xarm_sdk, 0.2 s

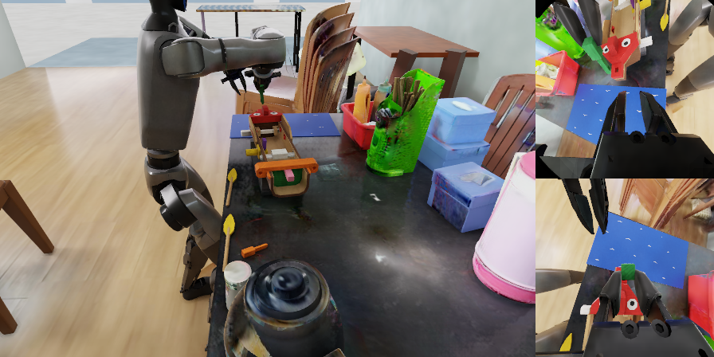R 276 107 187, 18 60 -78, 98 -10 14, 16. L 238 195 155, 12 -75 -65, -91 18 -38, 18. Camera -124 -886 519, 33 78 -54, 92 -39 0
right.set_servo_cartesian([275.8, 107.1, 186.8, 169.6, -37.6, 90.4])
right.set_gripper_position(170)
left.set_servo_cartesian([238.3, 195.0, 154.9, -150.0, -41.0, -122.1])
left.set_gripper_position(189)

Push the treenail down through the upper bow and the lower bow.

right.set_servo_cartesian([279.2, 105.4, 186.1, 178.0, -30.9, 79.6])
right.set_gripper_position(0)
left.set_servo_cartesian([240.3, 197.5, 155.0, -149.9, -40.5, -121.9])
left.set_gripper_position(181)
